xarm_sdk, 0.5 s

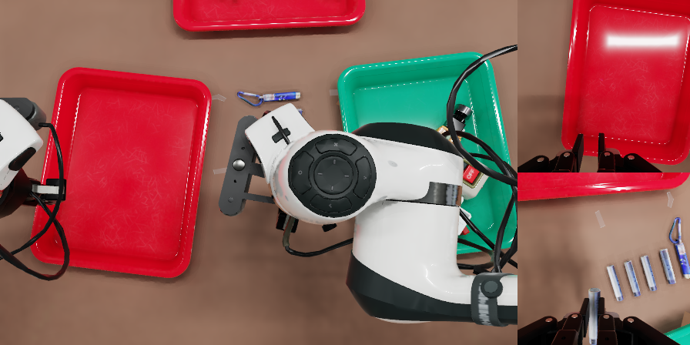R 393 -52 103, 9 6 -99, 97 -25 8, 13. L 376 297 169, -1 1 -100, -1 -100 -1, 20. Camera 307 -18 865, 14 2 -99, -2 -100 -2
right.set_servo_cartesian([393.3, -52.1, 103.2, 175.7, -4.9, 75.9])
right.set_gripper_position(122)
left.set_servo_cartesian([376.0, 297.0, 168.7, -179.3, 0.6, -0.4])
left.set_gripper_position(191)

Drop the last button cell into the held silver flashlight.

right.set_servo_cartesian([397.6, -45.3, 43.2, 180.1, 0.4, 93.3])
right.set_gripper_position(3)
left.set_servo_cartesian([367.5, 305.7, 171.6, -180.2, 0.3, -0.6])
left.set_gripper_position(187)
